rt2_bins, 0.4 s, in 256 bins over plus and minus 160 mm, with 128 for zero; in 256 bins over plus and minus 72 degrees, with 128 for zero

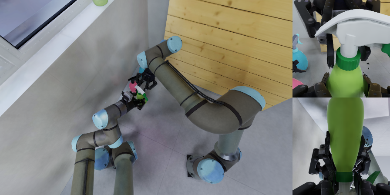R 375 105 356, -85 42 -32, -44 -90 0, 35. L 375 103 289, 69 -48 -55, -57 -82 0, 56. Camera 59 15 965, 41 7 -91, 9 -99 -4

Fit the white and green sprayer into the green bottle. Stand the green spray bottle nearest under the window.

0 134 125 131 128 128 128 129 128 128 128 128 128 128 206
